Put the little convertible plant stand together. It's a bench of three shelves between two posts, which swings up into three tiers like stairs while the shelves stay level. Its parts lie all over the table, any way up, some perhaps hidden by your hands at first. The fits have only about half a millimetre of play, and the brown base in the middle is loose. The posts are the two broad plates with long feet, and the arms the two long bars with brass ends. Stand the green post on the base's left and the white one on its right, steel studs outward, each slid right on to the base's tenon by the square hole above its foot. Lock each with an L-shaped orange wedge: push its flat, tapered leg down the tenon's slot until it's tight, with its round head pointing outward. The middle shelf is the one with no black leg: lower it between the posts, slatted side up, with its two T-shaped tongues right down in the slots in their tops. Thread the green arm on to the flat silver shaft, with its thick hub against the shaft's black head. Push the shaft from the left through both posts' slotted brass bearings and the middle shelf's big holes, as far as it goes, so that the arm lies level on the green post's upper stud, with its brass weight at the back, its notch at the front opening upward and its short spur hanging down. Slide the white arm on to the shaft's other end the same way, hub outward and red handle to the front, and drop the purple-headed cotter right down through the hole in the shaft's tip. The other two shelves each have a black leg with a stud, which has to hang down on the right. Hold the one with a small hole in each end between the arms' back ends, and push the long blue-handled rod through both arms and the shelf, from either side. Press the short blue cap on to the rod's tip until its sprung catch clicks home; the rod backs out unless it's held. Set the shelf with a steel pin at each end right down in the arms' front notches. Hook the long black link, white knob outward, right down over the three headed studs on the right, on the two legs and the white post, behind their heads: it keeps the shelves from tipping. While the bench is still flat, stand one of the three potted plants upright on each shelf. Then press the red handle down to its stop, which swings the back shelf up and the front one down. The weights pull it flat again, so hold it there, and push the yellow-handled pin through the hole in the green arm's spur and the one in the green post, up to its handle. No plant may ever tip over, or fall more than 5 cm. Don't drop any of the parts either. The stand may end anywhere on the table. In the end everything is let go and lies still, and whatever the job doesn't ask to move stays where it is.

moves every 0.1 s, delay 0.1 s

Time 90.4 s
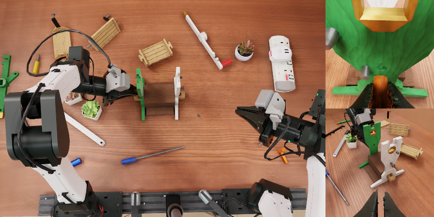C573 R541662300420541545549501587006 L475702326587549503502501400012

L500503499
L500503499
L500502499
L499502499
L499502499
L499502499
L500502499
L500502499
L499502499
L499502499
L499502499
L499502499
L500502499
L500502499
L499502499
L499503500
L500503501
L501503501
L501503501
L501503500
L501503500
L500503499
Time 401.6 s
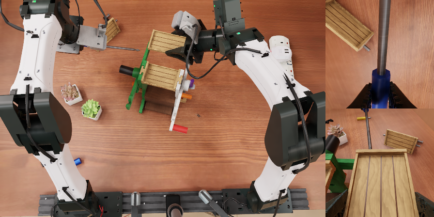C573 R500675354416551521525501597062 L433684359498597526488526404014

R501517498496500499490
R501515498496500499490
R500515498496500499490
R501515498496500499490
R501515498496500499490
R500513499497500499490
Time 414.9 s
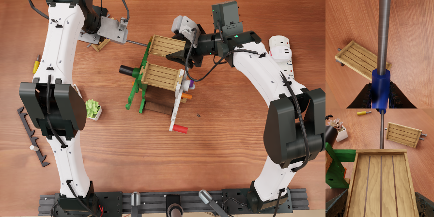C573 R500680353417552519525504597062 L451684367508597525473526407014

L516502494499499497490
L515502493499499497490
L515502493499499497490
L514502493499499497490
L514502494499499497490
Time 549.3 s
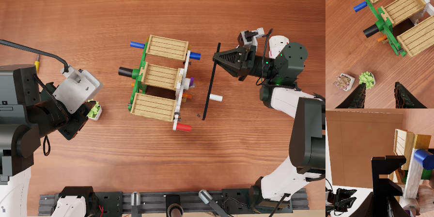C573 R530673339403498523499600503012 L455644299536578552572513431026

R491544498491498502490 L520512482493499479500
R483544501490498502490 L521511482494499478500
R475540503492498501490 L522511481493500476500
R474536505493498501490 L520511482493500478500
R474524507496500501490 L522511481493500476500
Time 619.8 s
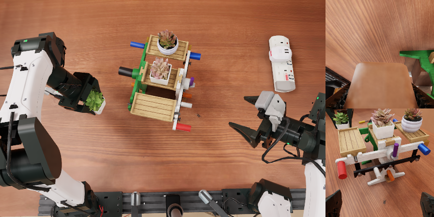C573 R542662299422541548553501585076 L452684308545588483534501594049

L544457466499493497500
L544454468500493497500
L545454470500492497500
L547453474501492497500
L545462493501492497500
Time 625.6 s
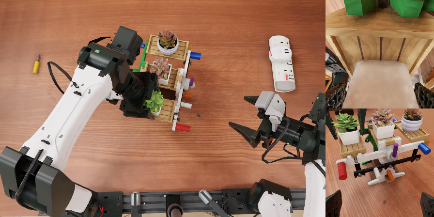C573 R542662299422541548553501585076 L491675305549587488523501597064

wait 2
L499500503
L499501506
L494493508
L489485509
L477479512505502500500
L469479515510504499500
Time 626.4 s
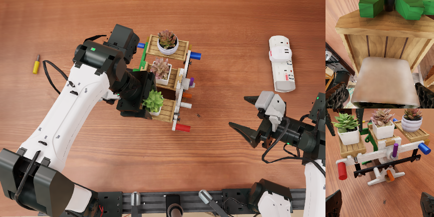C573 R542662299422541548553501585076 L487671305548587488521502598064

L464480513512506499500
L462489511514509499500
L462500510516511500500
L461512506515512501500
L472514502509510502500
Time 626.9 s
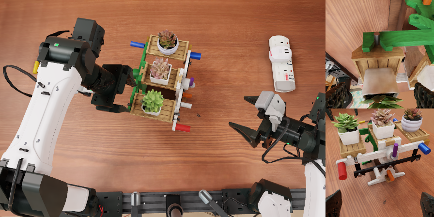C573 R542662299422541548553501585076 L471670308549587497528487595064

L471515503510511503500
L466516505512511503500
L462517504512511503500
L460512502515514505500
L459507501518517507500
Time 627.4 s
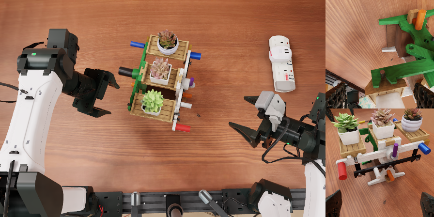C573 R542662299422541548553501585076 L460675310549587503535477591064

L463492500521518510500
L469480500522520512500
L474473497521520514500
L474469498520520515500
L473467499521519516500
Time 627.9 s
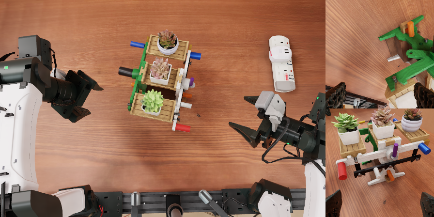C573 R542662299422541548553501585076 L449669308542589516556461573064

L473467499521519516500
L473467498521518516500
L473467498520518516500
L474468498520519516500
L475468499520519515500
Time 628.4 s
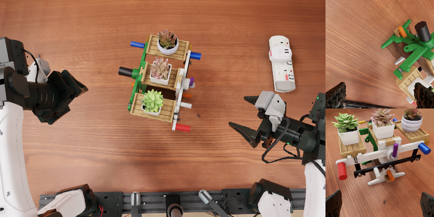C573 R542662299422541548553501585076 L440656305532589532576456547064

L470485507516518515500
L466501515513517514500
L469509517509514512500
L470519518504512511500
L470527518501510510500
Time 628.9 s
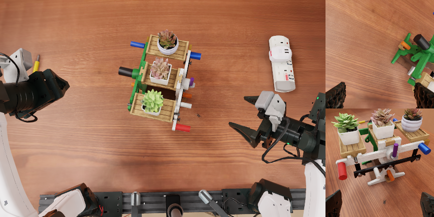C573 R542662299422541548553501585076 L430655310525587542588461528064

L467532519499509510500
L473527513498506508500
L473526513498506507500
L470527516500506508500
L466532519499506508500
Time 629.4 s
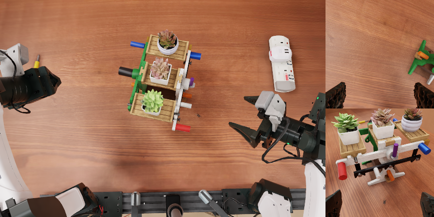C573 R542662299422541548553501585076 L420663317521587544593468520064

L475528511497505506500
L475527511498505507500
L471528515499506508500
L466533518499506508500
L474529511497505506500
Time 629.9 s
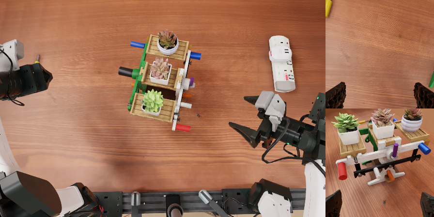C573 R542662299422541548553501585076 L410672325516588545596475514064

L475529510498505506500
L472529513499505507500
L467535516499505507500
L475531509497504505500
L475527511498505506500
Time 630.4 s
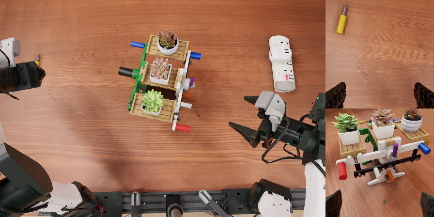C573 R542662299422541548553501585076 L401682332513588546598482508064

L471525516500505508500
L464527521501505509500
L470521515500504507500
L470519517500504508500
L467518521502505509500
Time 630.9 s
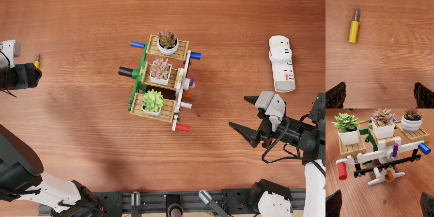C573 R542662299422541548553501585076 L392691338509587548599489501064

L463524525502505509500
L470522516500504507500
L479525517500504506500
L484526522501503506500
L486530524500503505500
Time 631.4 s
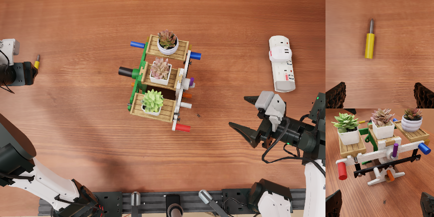C573 R542662299422541548553501585076 L385700345506586550600495497064

L489530520499503504500
L493525518499502504500
L495518517500502503500
L495516515
L495515513
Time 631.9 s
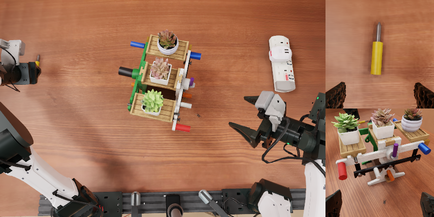C573 R542662299422541548553501585076 L384710349506587549600496495064

L495511512
L496499509500500503500
L496490507502500504500
L496490506502500504500
L496490506502500504500
L496490506502500504500
L496490506502500504500
L496490506502500503500
L496490506502500503500
L496491506502500503500
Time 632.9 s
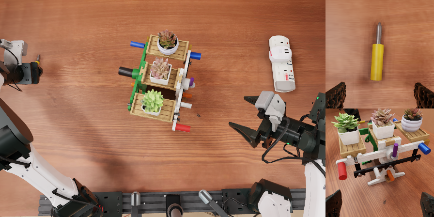C573 R542662299422541548553501585076 L384711350506587549600496495064

L497492505501500503500
L497493505
L497494504
L498497502
hold
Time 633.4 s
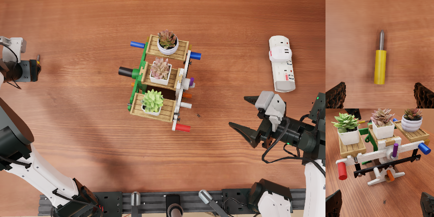C573 R542662299422541548553501585076 L383709351503586550600500495064

hold
hold
L500503500500500499495
L500506502500501499495
L501509504500501499490
L501511505500502499490
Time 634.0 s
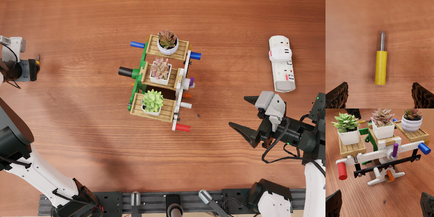C573 R542662299422541548553501585076 L382708352503586551600500495053

L502515505500502499490
L502519506499502499490
L503523505498502498492
L503526504498502498500
L503528503497501497500
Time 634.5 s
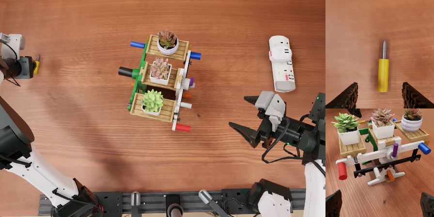C573 R542662299422541548553501585076 L382708354502585553600502494040

L504527502497501497500
L504528502497501497500
L504527503497501497500
L504528503497501497500
L504527503497501497500
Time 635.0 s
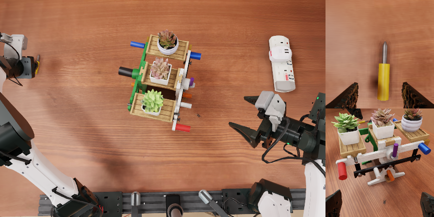C573 R542662299422541548553501585076 L382711356502585552600502493040

L504527502497501497500
L503527503497500498500
L503525502497500498500
L503523500497500497500
L502521498497500497500
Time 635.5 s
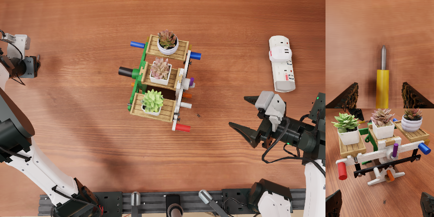C573 R542662299422541548553501585076 L383714357502585552600502492040

L502520498497500497500
L502520498497500497500
L502521498497499497500
L502518497497499497500
L502511498
L501504499
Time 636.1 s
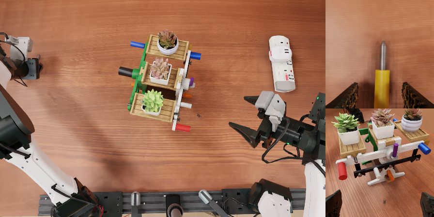C573 R542662299422541548553501585076 L383718357504586550600500493040

hold
hold
L501501499500500500460
L501501500500501500460
L501501499500501500486
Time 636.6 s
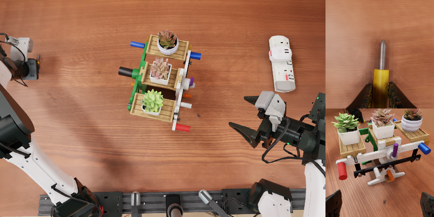C573 R542662299422541548553501585076 L383718357504586550600499493013

L501501499500501500488
L501500499500501500488
L501501499500501500488
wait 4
L500500499
hold
L499490499
L499480499
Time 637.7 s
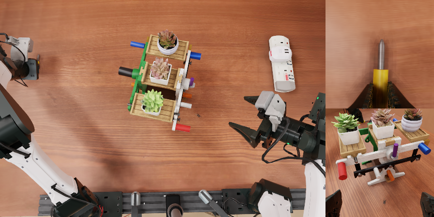C573 R542662299422541548553501585076 L383718357504586550600499493013

L499470500
L497461502
L495462506504499503490
L493463510506499505490
L492467509506499505490
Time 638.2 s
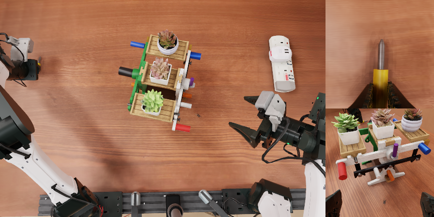C573 R542662299422541548553501585076 L385716355508588546600495492013

L493470508505499504490
L493471508505499504490
L493471508505499504490
L494475507505499504490
L496484504503499503490
